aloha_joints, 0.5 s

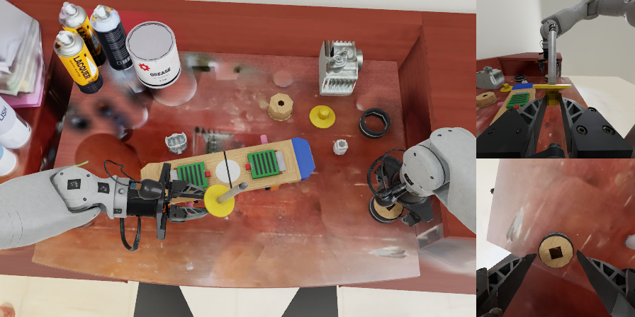R joints -142 32 119 -99 14 -4 61, 392 -330 53, 0 0 -100, 87 50 0, 78. L joints 156 33 -115 -107 -81 -36 -38, 341 51 147, 5 -98 -21, -100 -6 1, 22. Camera 103 -12 972, 38 2 -93, 6 -100 0
[2.727, 0.568, -2.013, -1.875, -1.408, -0.633, -0.665, 0.27, -2.472, 0.562, 2.078, -1.730, 0.246, -0.072, 1.072, 0.95]

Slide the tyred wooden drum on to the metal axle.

[2.727, 0.568, -2.013, -1.875, -1.408, -0.633, -0.665, 0.00, -2.524, 0.579, 2.075, -1.717, 0.230, -0.062, 1.026, 0.95]
